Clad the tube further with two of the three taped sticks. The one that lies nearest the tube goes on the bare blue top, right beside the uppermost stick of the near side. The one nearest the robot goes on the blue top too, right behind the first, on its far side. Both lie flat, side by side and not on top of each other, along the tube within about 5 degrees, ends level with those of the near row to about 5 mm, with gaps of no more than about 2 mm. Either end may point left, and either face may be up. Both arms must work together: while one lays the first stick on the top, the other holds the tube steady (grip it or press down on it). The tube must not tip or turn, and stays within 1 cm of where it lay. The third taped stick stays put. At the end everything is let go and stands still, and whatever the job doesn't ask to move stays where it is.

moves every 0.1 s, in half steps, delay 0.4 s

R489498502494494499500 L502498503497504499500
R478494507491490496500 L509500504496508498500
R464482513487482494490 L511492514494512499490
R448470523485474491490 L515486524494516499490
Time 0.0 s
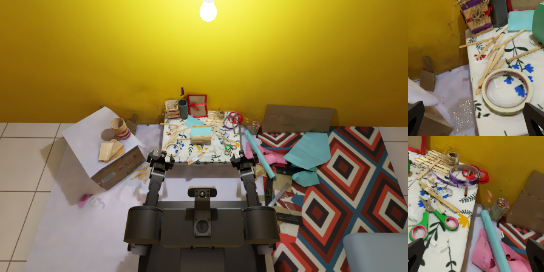C561 R554806386499536593595470512099e575802267 L439808386503536593594531485099e415802267

R445460525486472490487 L517476532494520499484
R445462525485474491493 L522482531489524497490
R446466522483474492488 L524486530487526499483
R444468523483472492493 L520488532487526499489
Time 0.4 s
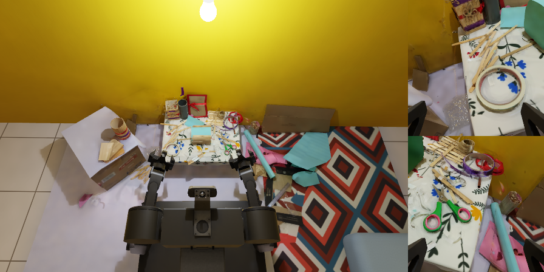C561 R549809386492548587592470525091e577802271 L441808386509540591593529478092e413802269

R448476523482474490489 L520488532487524499483
R451486524480476491493 L519490533487524499490
R450494522479476489488 L522490531487524499484
R448496523478474491492 L517492532487524501490
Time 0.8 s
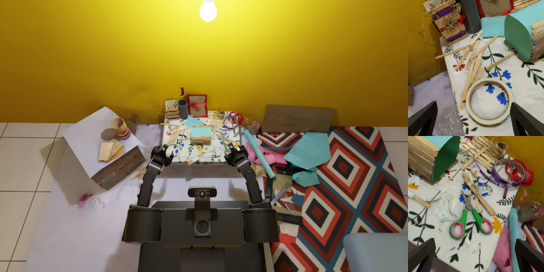C561 R537804389479561576583470546075e580799285 L446804391525546585589524461070e407799279

R447496524478474491488 L519492530487524499483
R448498526478476491493 L516490533487524499490
R440502521477476493489 L517492532485524498484
R443504522476476492493e490452586 L514492534486524500490
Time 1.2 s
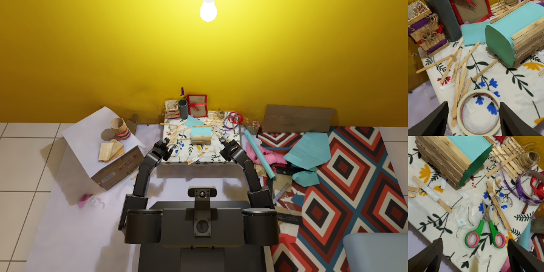C561 R528801392471573561571473565060e580795300 L451801396541552575580518443048e403794290

R443504522476474492488e494442589 L516492533486524500483
R456504523480476487493 L512496530486520500489
R478508518485488491500 L505502523490512499494
R474510512485490495493e501456547 L503504517493508500500
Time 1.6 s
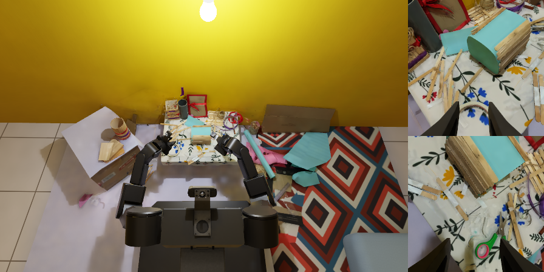C561 R517801394466584542556482581045e577789316 L456797401555556561569511428026e400789302

R468508506485488495493e506448551 L505506508493508500500
R484502515491488489500 L506500513493508500500
R495502515491494494500 L503496512494506499500
R493510507492496495500 L502500511496506500500
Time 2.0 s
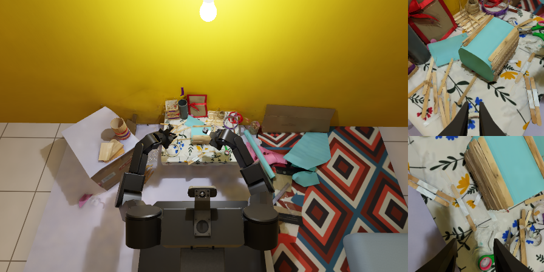C561 R509801397465590526543491590034e576781329 L459795405563559550559506419011e399783313

R485506507493494497500e508452535 L504502507496506500490
R478498507492492498500e508442542 L504502507496504500490
R498498515495492489500 L504498507
R506504513494498494500 L506498506497504499500
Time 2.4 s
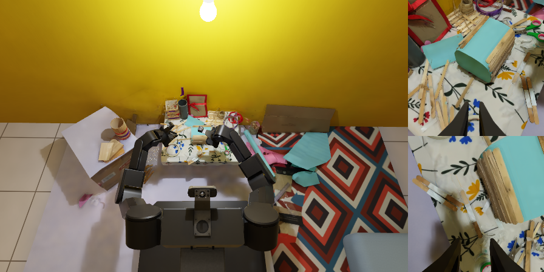C561 R505801398466592518537495593028e575774336 L460794407565560546555503417011e399781316

R500510504e503474517 L505500504
R499504503e506478513 L503500505
R507498507 L504502502
R510498508 L504502502
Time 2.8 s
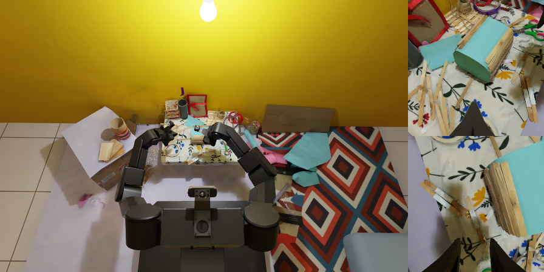C561 R501801399467594512531499595028e575766342 L460794407567561543553502415000e399780318

R509498506 L504502502
R507498507
R507498507
R503498505
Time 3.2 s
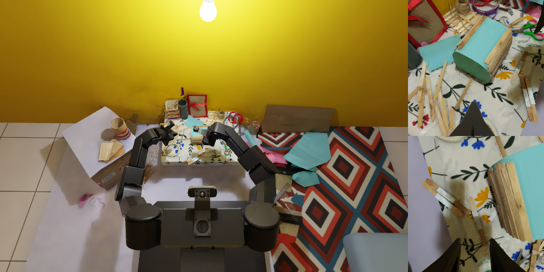C561 R500802399467594509529501596028e575764344 L460794408567561542552501415000e399779319

hold
hold
hold
R509514499501492497496 L517500513
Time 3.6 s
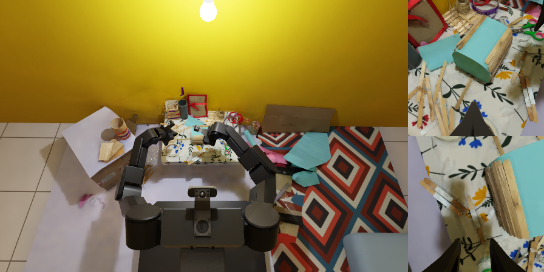C561 R501802399467594510530500595028e575764344 L461794408567561542552501415000e399779320

R517526497500486496500 L532502525500502500500
R531542497496482490500 L553504540
R538550497498478489500e515464516 L562510546500504500500
R536546501498482489500e513462518 L555512539
R543552501499480487500 L551518539496502500500
R529558498497480492500 L549522540498502501500
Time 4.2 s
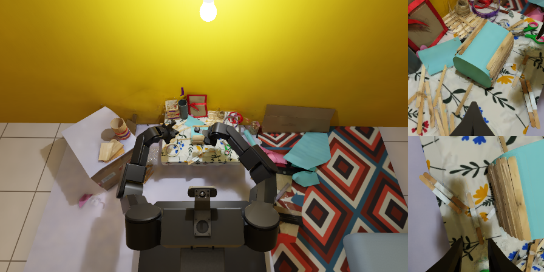C561 R502804399468594508523500597024e576762344 L464794411568561541552501414000e402778323

R526560493496482490500 L550522537
R515536498498490494500 L533514519
R499528498 L519520512
R492528498500496500500 L513524509
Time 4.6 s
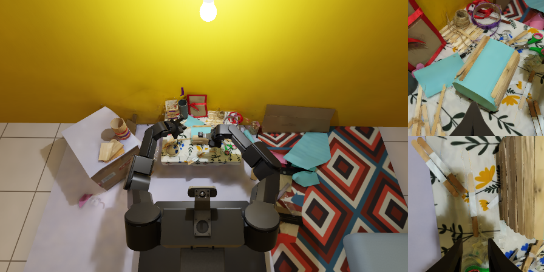C561 R509813399472596503507499600024e578757347 L474796420569560540550501413000e410775332

R491532494 L517522508497502502500
R492532491496496498500 L519516504
R491528489 L514512508
R489524490 L511514503
